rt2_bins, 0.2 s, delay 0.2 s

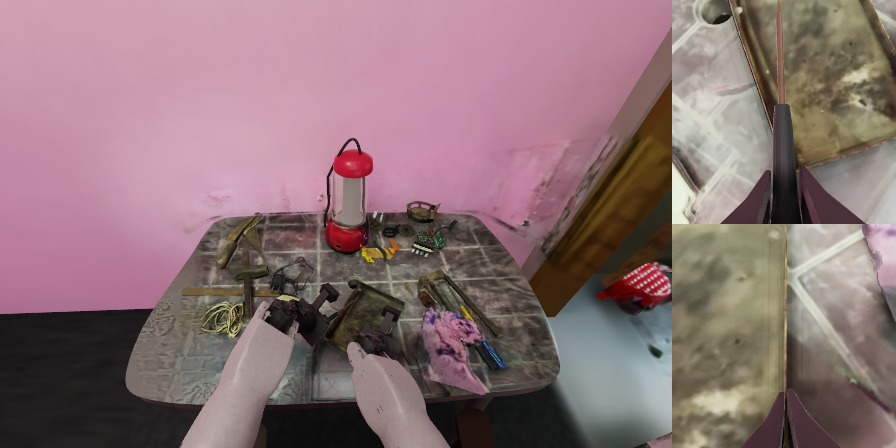R 591 -76 23, 51 -32 -80, -51 -86 1, 2. L 611 90 91, 40 -44 -80, -75 -67 0, 18. Base. Camera 158 61 896, 72 0 -69, 0 -100 1

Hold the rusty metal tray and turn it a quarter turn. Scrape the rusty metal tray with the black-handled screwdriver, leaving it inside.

0 131 128 125 127 127 128 255 128 128 128 128 128 128 255 128 128 128
